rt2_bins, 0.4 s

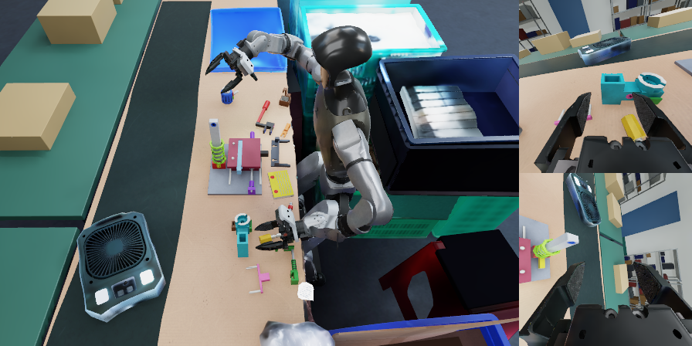R 345 -104 312, 74 53 -41, 54 -12 83, 68. L 238 281 72, 97 5 -25, 0 -98 -21, 60. Camera 260 737 948, -3 -61 -79, -100 5 0

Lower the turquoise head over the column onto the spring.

0 128 128 128 128 128 128 40 137 128 126 128 128 128 67
